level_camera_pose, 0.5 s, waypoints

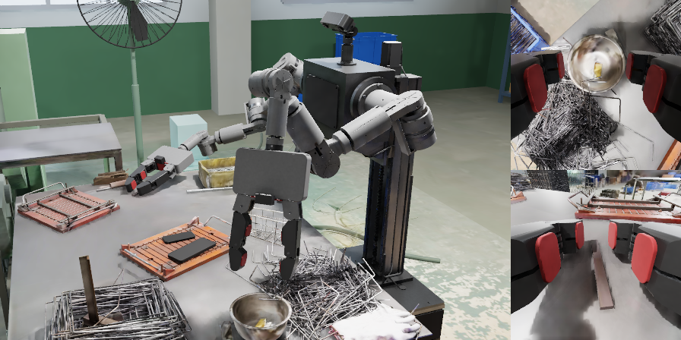R -487 829 2055, -54 27 -79, -82 1 57, 50. L 17 677 1164, -10 95 -29, -93 2 38, 106. Camera 859, 0 34 94, 100 0 0
R378707764446527421418501557050 L504669541490595471407502538106

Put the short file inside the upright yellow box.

R378707764446527420418501557045
